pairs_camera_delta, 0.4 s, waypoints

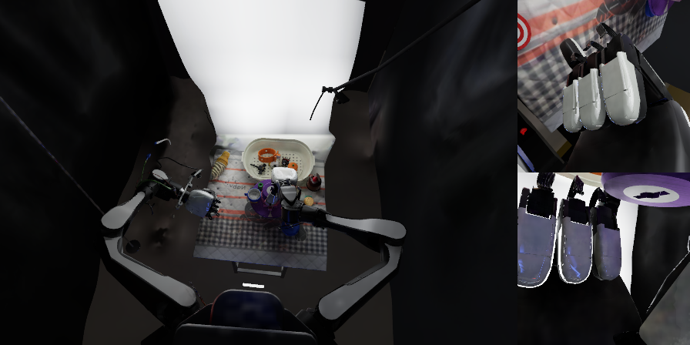R 51 73 1170, -63 26 73, -23 83 -50, 70, tips 33 120 73, 35 23 80, 22 74 7, 37 72 -7, 50 71 -23. L -203 126 1214, 7 37 92, 91 36 -21, 62, tips 22 -115 81, 22 -27 83, 19 -76 9, 34 -74 0, 49 -77 -18. Camera 1162, 1 -52 -86

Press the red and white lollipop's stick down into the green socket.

R: position x=+0 y=+0 z=+0 rotation rx=+0.1 ry=-0.1 rz=-0.1 grip=-44 thumb thumb_x=+0 thumb_y=+0 thumb_z=+0 index index_x=+0 index_y=+0 index_z=+0 | L: position x=-1 y=+5 z=+14 rotation rx=+0.1 ry=-1.0 rz=-1.7 grip=-4 thumb thumb_x=+0 thumb_y=+0 thumb_z=+0 index index_x=+0 index_y=+1 index_z=+0
